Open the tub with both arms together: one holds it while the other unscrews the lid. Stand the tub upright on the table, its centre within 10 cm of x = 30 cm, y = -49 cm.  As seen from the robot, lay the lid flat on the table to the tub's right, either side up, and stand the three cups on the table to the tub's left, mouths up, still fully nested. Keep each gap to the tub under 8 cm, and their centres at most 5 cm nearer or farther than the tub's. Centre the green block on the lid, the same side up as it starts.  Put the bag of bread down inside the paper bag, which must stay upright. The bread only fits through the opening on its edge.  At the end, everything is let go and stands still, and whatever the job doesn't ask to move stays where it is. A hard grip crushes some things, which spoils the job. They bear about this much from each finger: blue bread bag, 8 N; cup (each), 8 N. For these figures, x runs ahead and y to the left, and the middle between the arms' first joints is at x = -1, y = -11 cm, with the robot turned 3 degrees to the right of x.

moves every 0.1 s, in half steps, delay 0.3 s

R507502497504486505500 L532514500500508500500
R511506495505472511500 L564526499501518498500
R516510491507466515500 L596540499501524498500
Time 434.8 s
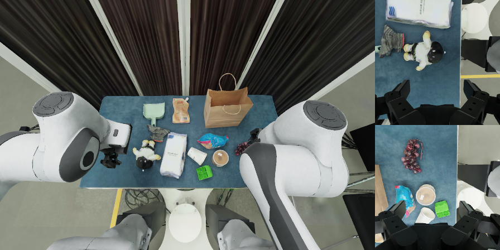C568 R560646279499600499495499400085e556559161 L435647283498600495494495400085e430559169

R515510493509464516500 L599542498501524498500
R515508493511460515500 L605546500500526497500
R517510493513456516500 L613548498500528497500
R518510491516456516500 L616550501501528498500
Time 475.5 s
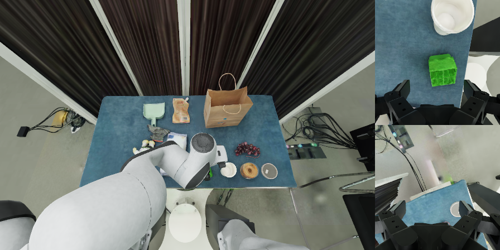C568 R662644282499600503460502408085e573553205 L520694273508599493514492401085e448555220

L494500498
hold
hold
hold
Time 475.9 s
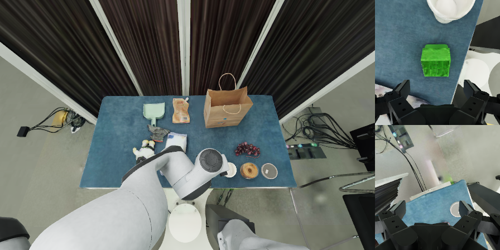C568 R662644282499600503460502408085e573553205 L517695268500600500523500403085e448554216

L506512502
L515526503
L524546507
L526554511
L519550508
L512542504500498500500
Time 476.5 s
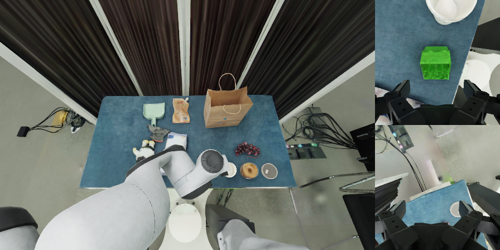C568 R662644282499600503460502408085e573553205 L518698268500600500523500403085e450555221

L503536502
L502536504
L502536501
L503532500
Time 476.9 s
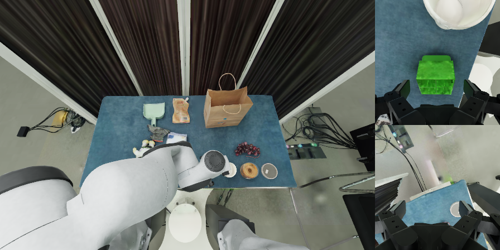C568 R662644282499600503460502408085e573553205 L522708269500600499524499403085e453560233

L502518501
L502506504
hold
hold
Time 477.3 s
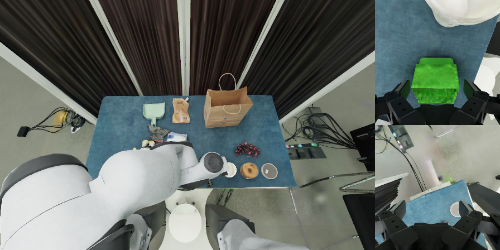C568 R662644282499600503460502408085e573553205 L522715269500600499524499403085e456564238

hold
hold
L498500499500500500460
L500500500500500500460
L500500500500500500460
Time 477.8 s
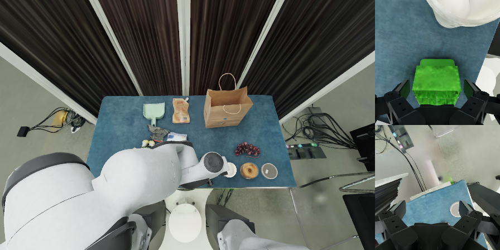C568 R662644282499600503460502408085e573553205 L522715269500600499524499403085e457564239

L500498500500500500460
L500498500500500500460
L498500499500500500460
L511492488500500500460
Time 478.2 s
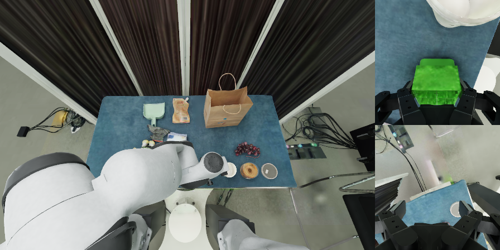C568 R662644282499600503460502408085e573553205 L522715269500600499524499403060e457564239

L522484479500500500460
L524452476
L516426484
L503406495
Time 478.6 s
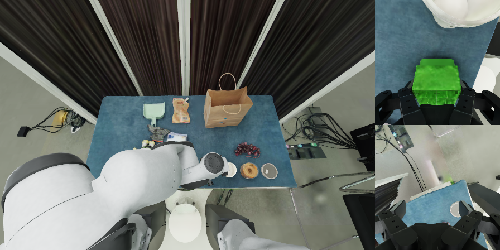C568 R662644282499600503460502408085e573553205 L523714268500600500524499403058e456563237

L498404496
L516406494
L534406497497504500490
L575426501497510500490
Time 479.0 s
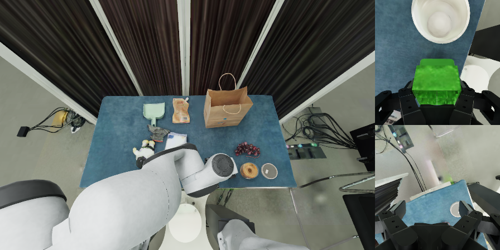C568 R662644282499600503460502408085e573553205 L526699266500600500524500403058e452557225

L601448505497512500490
L624480508499514502490
L630496510499514502490
L631512511500514500490
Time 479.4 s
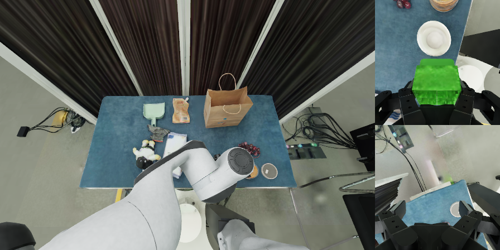C568 R662644282499600503460502408085e573553205 L537681266500600500520500402058e451555216

L630518513500514500490
L627532513500514503490
L628540512500514503490
L624550511500512503490
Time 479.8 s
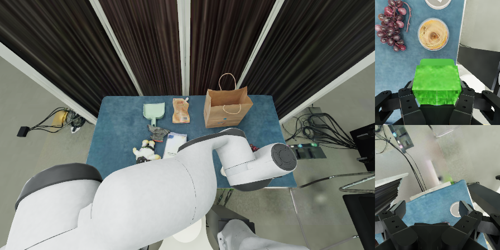C568 R662644282499600503460502408085e573553205 L564681267501600499509499400058e462565234

L618556512500512500490
L610554513500512500490
L606552513500512500490
L581538510502510501490
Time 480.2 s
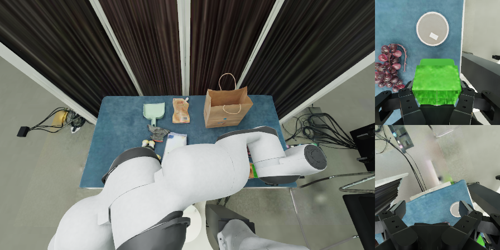C568 R662644282499600503460502408085e573553205 L590691269500600500498500400058e481583244

L563526507502506501490
L528506505
L508498506
L496496502
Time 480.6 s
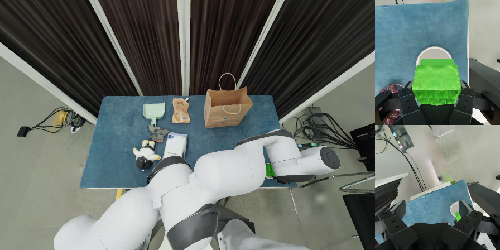C568 R662644282499600503460502408085e573553205 L609702270500600500491500400058e496604244

hold
hold
hold
hold
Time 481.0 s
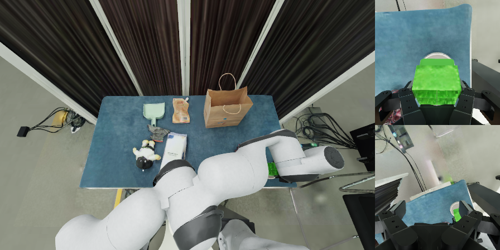C568 R662644282499600503460502408085e573553205 L611702271499600501490500400058e499608243

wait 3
L500514500
L500528500
L502540501
L503538502
L503526502
L503518502
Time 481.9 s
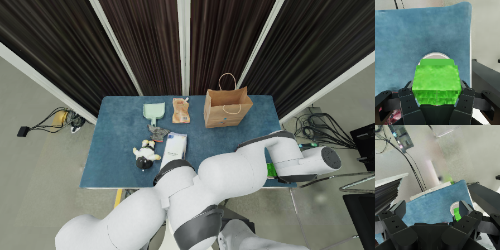C568 R662644282499600503460502408085e573553205 L611706270500600500490500401058e499609243

L502514504
L502512504
L503506502
L503502502
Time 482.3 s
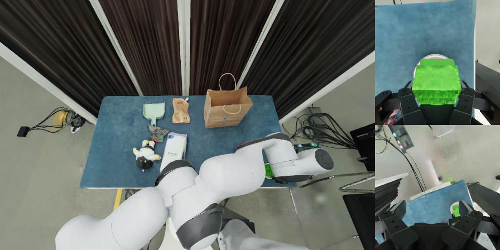C568 R662644282499600503460502408085e573553205 L611711270500600499490499401058e500612243

hold
L500504503
hold
hold
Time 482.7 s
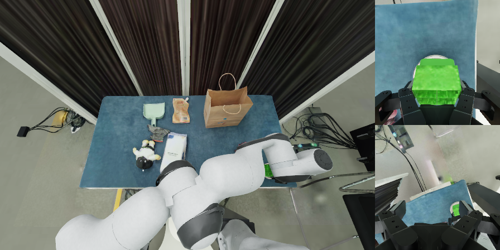C568 R662644282499600503460502408085e573553205 L611712270500600500490500401058e500613243

hold
hold
hold
hold
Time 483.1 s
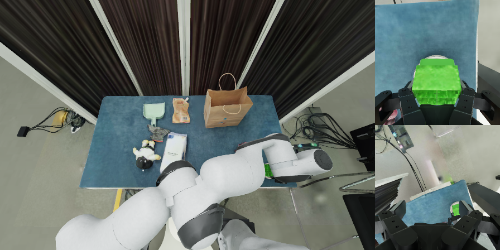C568 R662644282499600503460502408085e573553205 L611712271500600500490500401058e500613243

hold
L500498500500500500527
L500498500500500500527
L500498500500500500527
L500500500499500502520
L500480500499500502511
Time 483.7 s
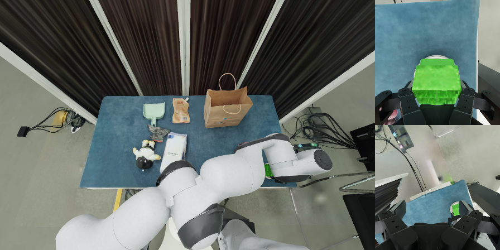C568 R662644282499600503460502408085e573553205 L611712271500600500490500401061e500613243

L500460500
L500426497
L495408497
L497402498
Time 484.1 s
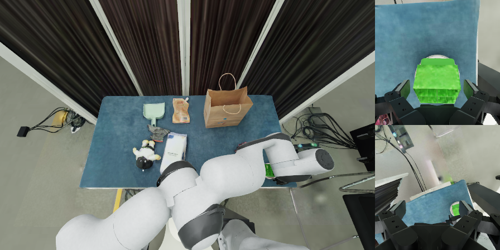C568 R662644282499600503460502408085e573553205 L611710271499600500490500400085e500612243

L496406499
L497432498
L497450498
L500482497
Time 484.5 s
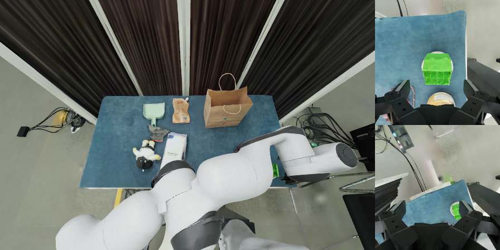C568 R662644282499600503460502408085e573553205 L612691271499600501490500400085e498604241

hold
L500504497
hold
hold
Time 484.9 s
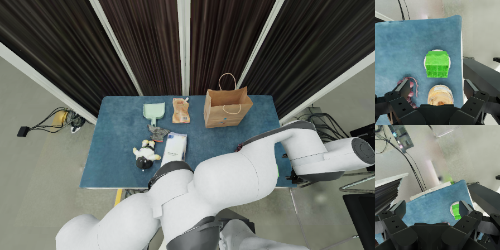C568 R662644282499600503460502408085e573553205 L611682271499600500490500400085e497601240

hold
hold
hold
hold
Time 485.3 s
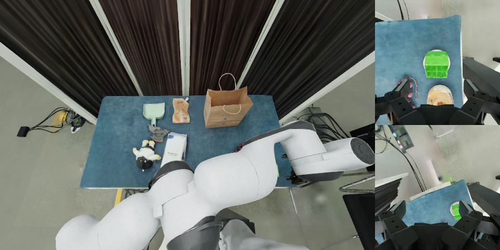C568 R662644282499600503460502408085e573553205 L611682271499600500490500400085e497601240

hold
hold
hold
hold
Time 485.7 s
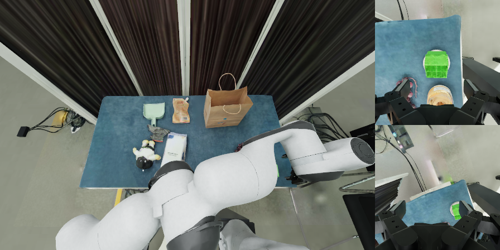C568 R662644282499600503460502408085e573553205 L611682271499600500490500401085e497601240

hold
hold
hold
hold
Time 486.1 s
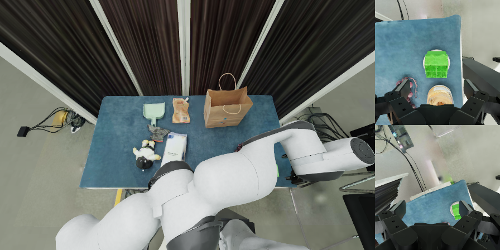C568 R662644282499600503460502408085e573553205 L611682271499600500490500401085e497601241

done
